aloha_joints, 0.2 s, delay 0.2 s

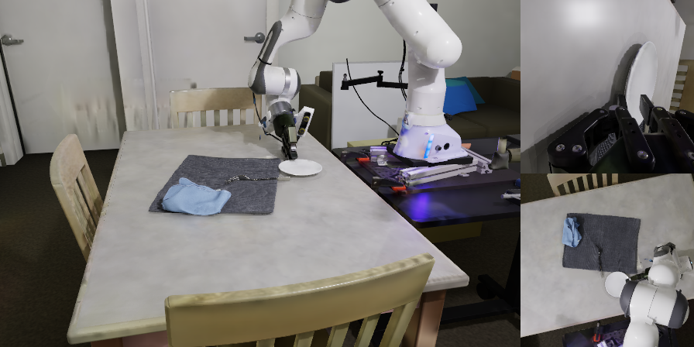R joints -16 41 -21 -121 56 101 -83, 387 -107 22, -2 83 -55, -2 55 83, 23. Camera 771 1168 505, -19 -91 -38, -98 21 0
[-0.286, 0.715, -0.373, -2.119, 0.977, 1.768, -1.454, 0.26]

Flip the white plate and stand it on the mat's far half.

[-0.275, 0.699, -0.372, -2.152, 0.993, 1.796, -1.451, 0.26]
